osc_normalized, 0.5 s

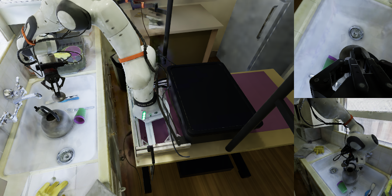R 499 -158 312, -9 60 -80, 93 33 14, 17. Camera 81 607 1058, -11 -64 -76, -99 17 0

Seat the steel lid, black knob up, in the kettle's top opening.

[0.234, -0.067, -0.209, 0.054, 0.083, -0.554, 0.99]
